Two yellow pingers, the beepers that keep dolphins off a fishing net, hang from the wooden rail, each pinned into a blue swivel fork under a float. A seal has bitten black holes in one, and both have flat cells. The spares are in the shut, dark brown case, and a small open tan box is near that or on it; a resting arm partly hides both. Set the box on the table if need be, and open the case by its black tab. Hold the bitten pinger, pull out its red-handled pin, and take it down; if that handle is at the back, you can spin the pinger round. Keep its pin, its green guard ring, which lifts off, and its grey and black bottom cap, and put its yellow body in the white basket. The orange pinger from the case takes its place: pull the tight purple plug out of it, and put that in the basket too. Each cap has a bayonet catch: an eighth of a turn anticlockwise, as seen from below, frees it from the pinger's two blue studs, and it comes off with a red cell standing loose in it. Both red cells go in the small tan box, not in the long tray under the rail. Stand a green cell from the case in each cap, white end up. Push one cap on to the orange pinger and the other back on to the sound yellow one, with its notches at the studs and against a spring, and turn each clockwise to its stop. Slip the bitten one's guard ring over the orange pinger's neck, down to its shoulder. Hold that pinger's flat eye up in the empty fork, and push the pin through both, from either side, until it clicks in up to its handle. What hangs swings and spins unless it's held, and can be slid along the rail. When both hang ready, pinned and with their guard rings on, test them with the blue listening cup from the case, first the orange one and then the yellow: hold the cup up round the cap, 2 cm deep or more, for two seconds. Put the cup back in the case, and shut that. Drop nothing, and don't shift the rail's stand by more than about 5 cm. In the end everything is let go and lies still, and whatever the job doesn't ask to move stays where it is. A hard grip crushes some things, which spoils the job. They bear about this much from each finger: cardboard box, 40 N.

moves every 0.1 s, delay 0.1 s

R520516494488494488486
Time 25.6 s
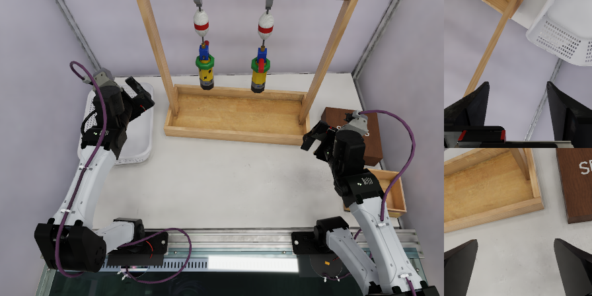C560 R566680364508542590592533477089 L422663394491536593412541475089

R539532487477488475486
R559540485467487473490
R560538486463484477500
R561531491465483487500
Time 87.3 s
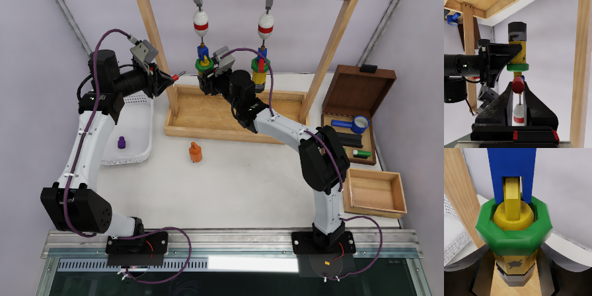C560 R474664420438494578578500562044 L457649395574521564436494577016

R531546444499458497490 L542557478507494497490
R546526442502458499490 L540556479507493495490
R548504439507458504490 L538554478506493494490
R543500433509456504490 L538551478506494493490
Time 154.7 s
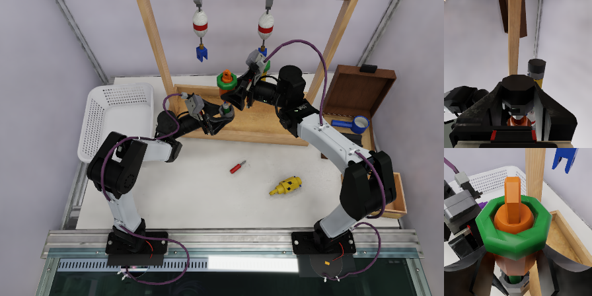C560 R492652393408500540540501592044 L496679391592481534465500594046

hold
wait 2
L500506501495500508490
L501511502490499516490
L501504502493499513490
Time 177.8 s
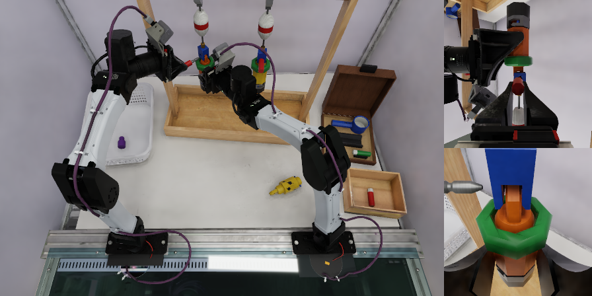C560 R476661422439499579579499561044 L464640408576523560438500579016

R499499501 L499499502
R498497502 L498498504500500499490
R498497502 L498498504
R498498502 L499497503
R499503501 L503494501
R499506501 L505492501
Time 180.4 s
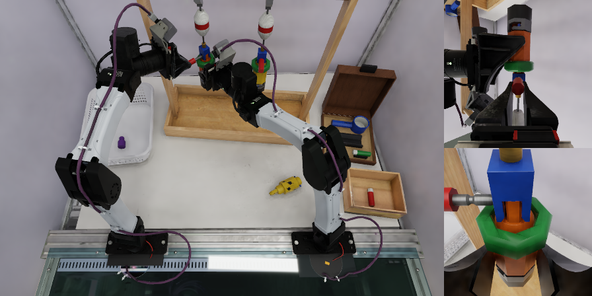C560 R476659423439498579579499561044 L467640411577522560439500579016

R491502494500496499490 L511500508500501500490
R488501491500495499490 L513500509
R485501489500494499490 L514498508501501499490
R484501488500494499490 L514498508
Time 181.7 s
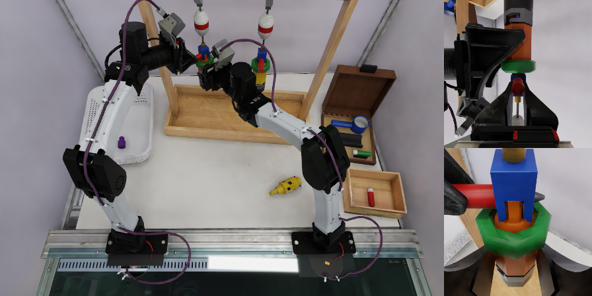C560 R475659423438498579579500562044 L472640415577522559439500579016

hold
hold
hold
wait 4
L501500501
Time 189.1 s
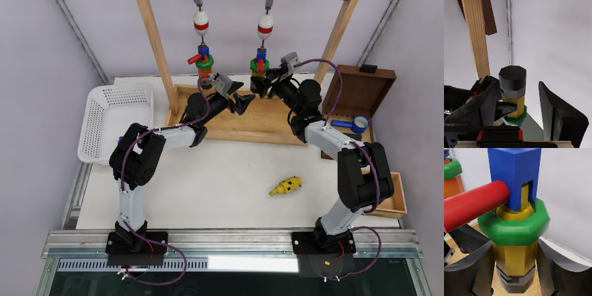C560 R519658416438482577578500563044 L514672413580478555443500582064

L531497509500503500500
L526499505500503500500
L519502502
L512504501
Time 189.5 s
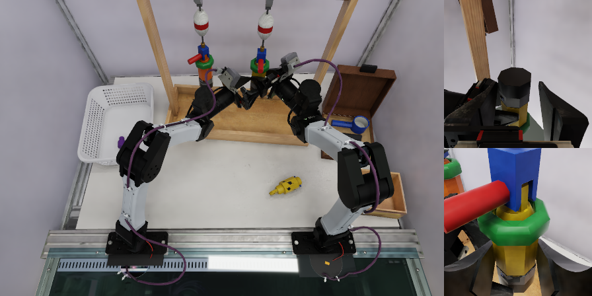C560 R519658416438482577578500563044 L520670414582478553445500584064

L510504501
L510503501
L510503501
L509503500
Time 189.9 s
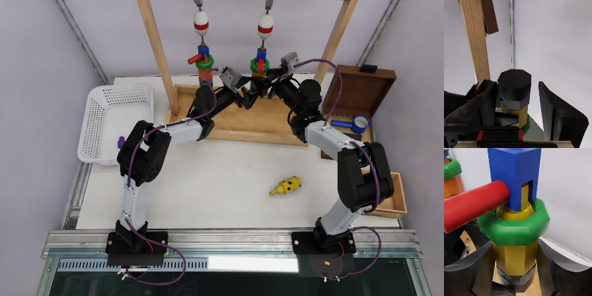C560 R519658416438482577578500563044 L521670415582478553446500584064

L506503499
L503501499
L500498501
L499497501
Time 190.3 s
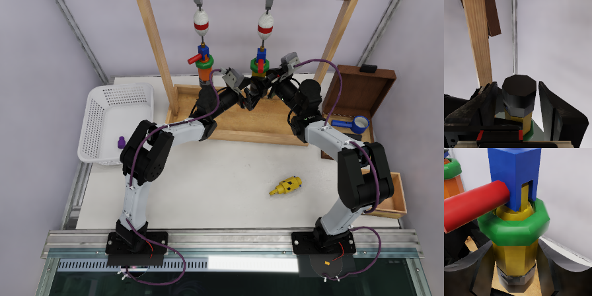C560 R519658416438482577578500563044 L522671414583479552447500585064

L499498501
hold
hold
R500500499 L499500501500500500468
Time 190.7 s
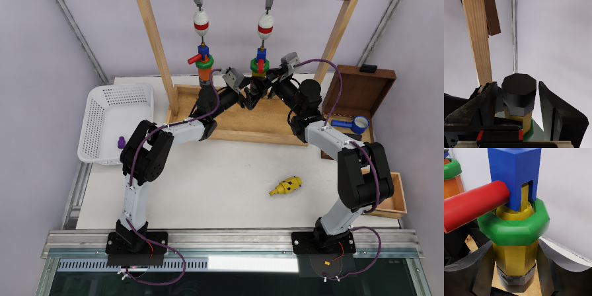C560 R519658416438482577578500563044 L522671415583479552447500585064

R500501500 L499500500500500500468
L499500501500500500477
L499500500500500500485
R496501495500491500490 L500501498500506501485
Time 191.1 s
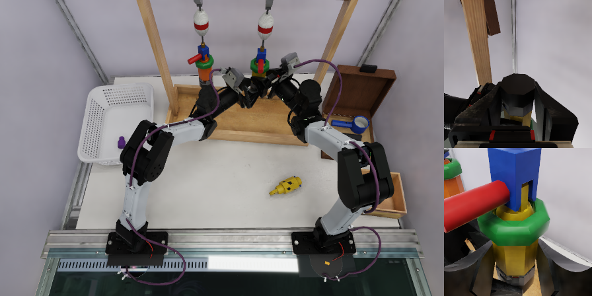C560 R519658416438482576578500563044 L522671415582479552446500584048

R492501490500481500490 L501501495500512501485
R491500490500476499490 L501501494500516501490
R491500491499474499490 L501501494499518501490
R490501492499474498490 L500502495499517500490
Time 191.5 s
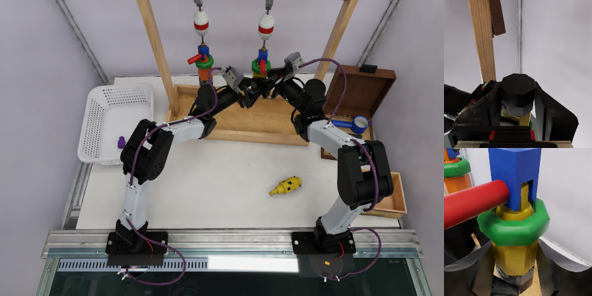C560 R520658415428481567569499573044 L523671414587479544455499589048

R491501492498474499490 L500502495498517500490
R494501494498476499490 L499501496499516500490
R496501497498477498490 L498501497499515500490
R497501500498485498490 L497501499499510500490
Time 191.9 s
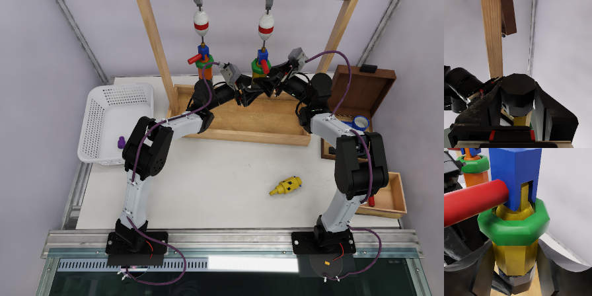C560 R519658415416480551552498585044 L523671414592479532467499594048

R498501502498492499490 L497500500499505500490
R499501502497497499490 L498510500496503502490
R499501503497499500490 L499521501493502504490
R499501503497499500490 L499530502491502505490
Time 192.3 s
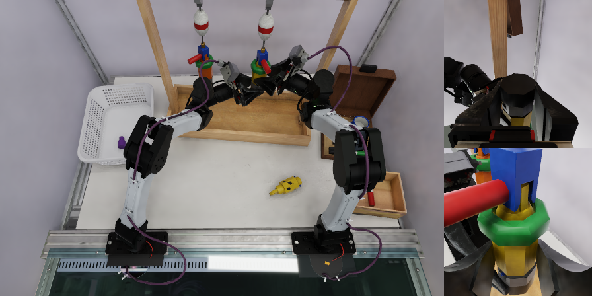C560 R519658414413481546547497588044 L523672414594480528471499596048

R499501503497499500490 L499540503489501506490
R499501503497499500490 L499542503490501505490
R499501503497499500490 L498545503492501504490
R499501503497499500490 L498548503494501503490
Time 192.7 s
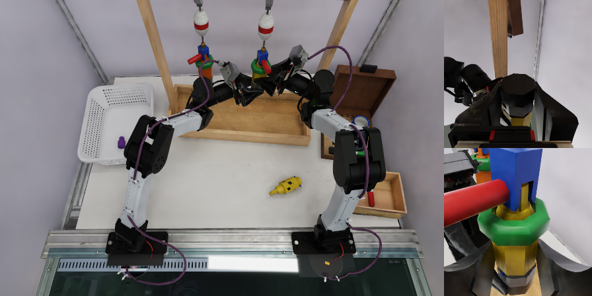C560 R519658415413481545546497588044 L523672414594478528472499596048

R500501503497500500490 L497551502495501503490
R500501502497500500490 L497553501495500504490
R500501502497501500490 L497556500494500504490
R501501502 L497558500492500506490
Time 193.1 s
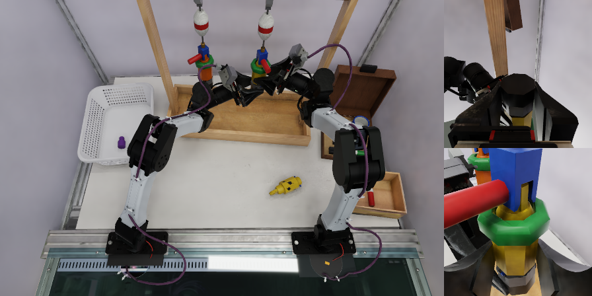C560 R519658415412482544545498589044 L523672414592471526471494596048

R501501502 L497559500491500507490
R502501502 L497558500489500508490
R501501502 L497542500492500506490
R501501501 L496514499498500502490
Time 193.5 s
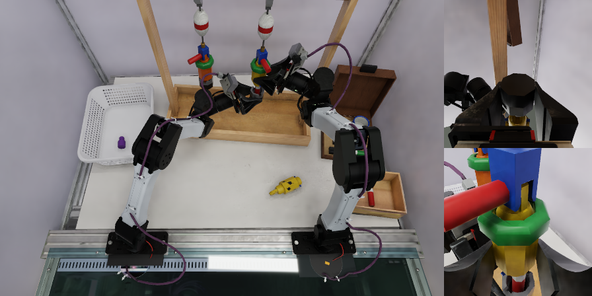C560 R519658415412482545546500589044 L523687415594479528471502596047

L496499498
L496498498
L496498498
L496498498
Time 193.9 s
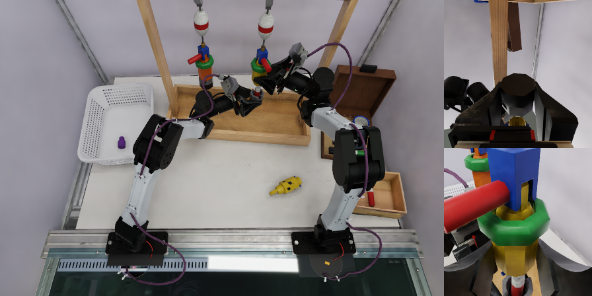C560 R519658416413482546547500588044 L523688415594480529471502596047

L496497498
L497495499
L497493500
L498493500
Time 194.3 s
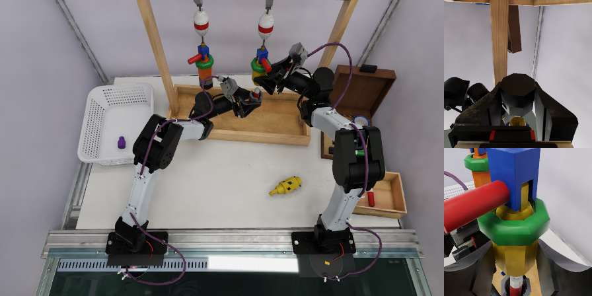C560 R519658416413482546547500588044 L522689415594480529471502596047

L499494500
L500495499
L501496499
L501496499
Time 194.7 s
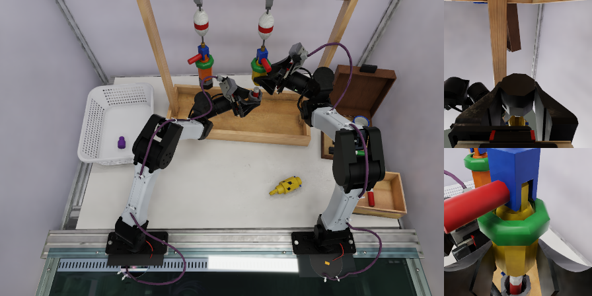C560 R519658416413482546547500588044 L522688415593479529471501596047

R500501499500499500522 L500496499
R500501499500499500522 L500496499
R500501499500499500520 L501496499
L501496499
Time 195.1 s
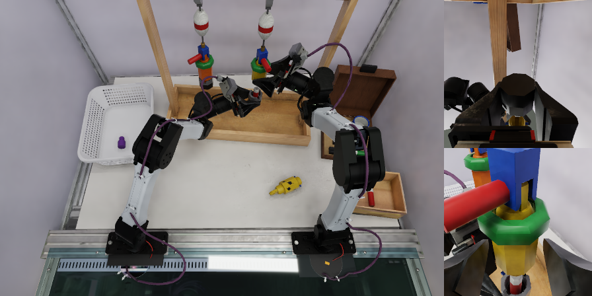C560 R519659416413482546547500588065 L522688415593479529471501596047

L501497499
L501498499
hold
L497497487501501500490
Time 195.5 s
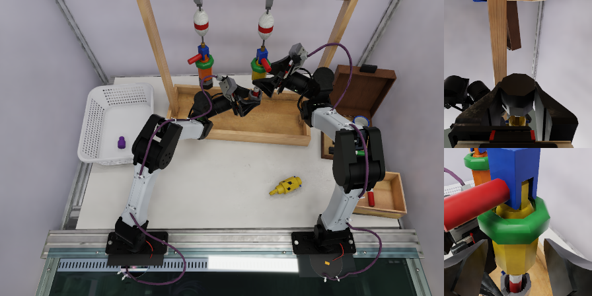C560 R519659416413482546547500588065 L522687415593479529471500596047

L492494474502501499490
R516504488501498500500 L488493464502500499490
R533508477500496499500 L487488463503500498490
R540512466495497497474 L488483466503499498490
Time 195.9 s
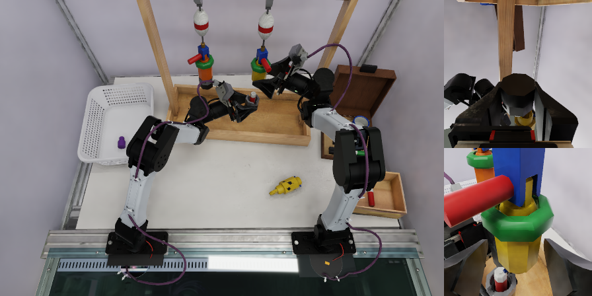C560 R522662413412484545545501589065 L517687406594480529471501596047

R537507461492498495474 L490482468501499499490
R510490445492495491482 L492478471500498499490
R489483434490492488500 L492474474499497500490
R476478440494492488500 L492469477499496499490
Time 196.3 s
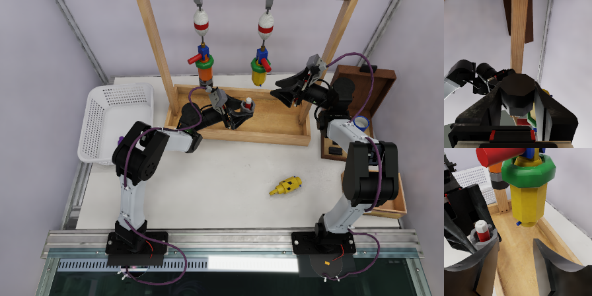C560 R531659399411491545545503590040 L513679395594478528471499596047

R470481450496492490500 L492469478498495500490
R462497479496495493500 L496483487497496500490
R456505504497499496500 L500498495497497501490
R457511517498501498500 L503513504495498502490
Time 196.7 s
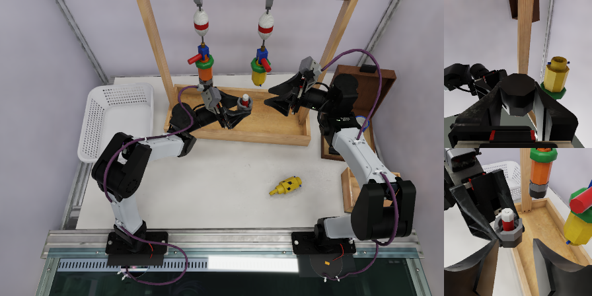C560 R519651385406497535535498594040 L510664388592473528470495595047

R463514522 L504523507493498503490
R473520521498503499500 L505522507493498503490
R479520517500502499500 L504521507494498502490
R485512512 L505520506494498502490
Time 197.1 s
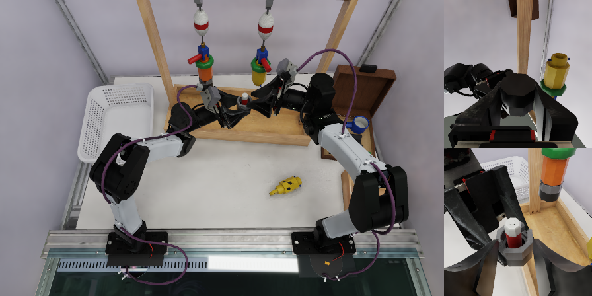C560 R510657388406499535535501594040 L510666388592475529469497595047

R488509509 L506518504495499502490
R493507507 L505515504496499501490
R494506506 L504513504497499501490
R495504506 L502509505
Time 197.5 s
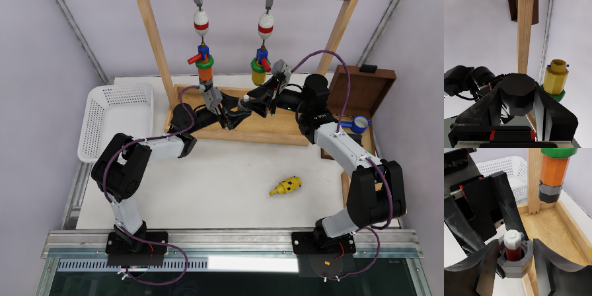C560 R508658389406499535535501594040 L511669389593477530469499595047

R496504506 L500503503
R497503506 L499498501
R498500505 L499497500
R499496503 L500497500
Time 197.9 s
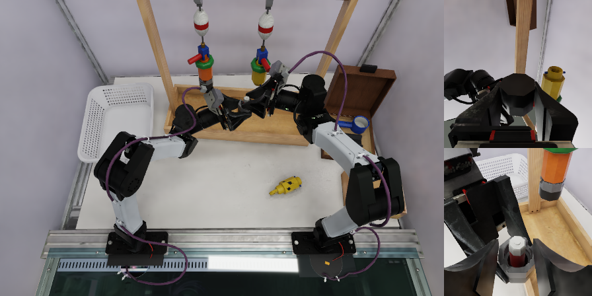C560 R507661390406501535535502594040 L511671390592478531468500595047

R500495501 L500497500
R500495501 L500497500
R500495501 L500497500
R500496500 L500497500
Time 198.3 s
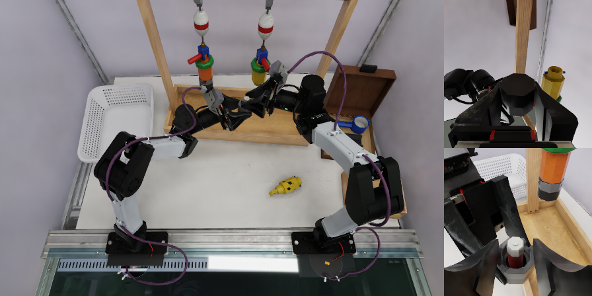C560 R507660391406500535535500594040 L511671390592478531468500595047

R500497500 L500497500
L500497500
L500497500
L500497500
R500500500499500500467 L500497500
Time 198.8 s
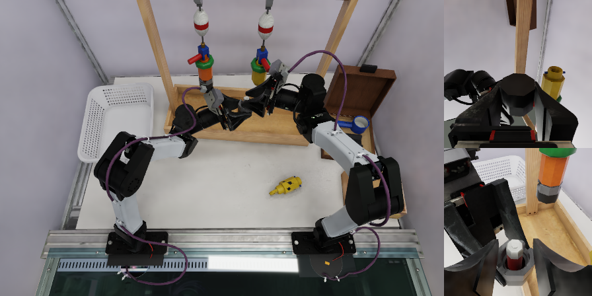C560 R507659391406499535535500594040 L511671390592478531468500595047

R500500500499500500467 L500497500
R500500499499500500477 L500497500
R500501499499500500489 L500498500
R500501499499500500489 L500498500
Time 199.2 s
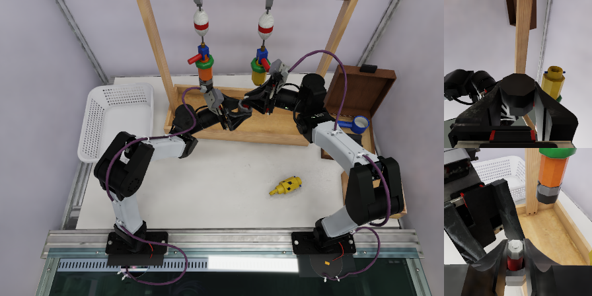C560 R507659391406499535535500594018 L511671390592478531468500595047

R500501499499500500489 L500498500
L500498500
L500498499
R501494499497500500490 L500498499
R501486498495500499490 L500498499
R501475498495500499490 L500498499
R502468497497500500490
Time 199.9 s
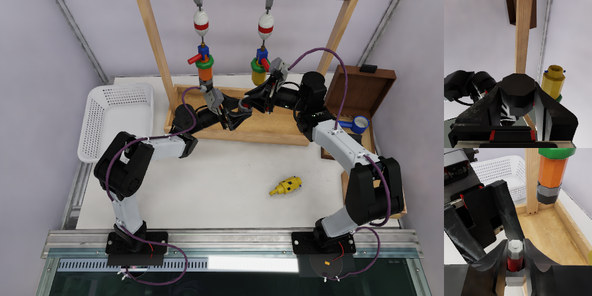C560 R506656391406501535535502594018 L511670390592477531468499595047

R502463497
R503462496500500500490
R503469496501500501490
R503480495502500501490
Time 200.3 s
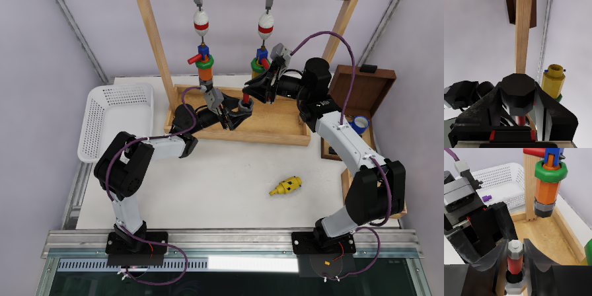C560 R506645392406500535535500594018 L511670390592477531468499595047

R520494488498502499490
R538499482495503498490
R557511474493513495490
R570526470491522492490
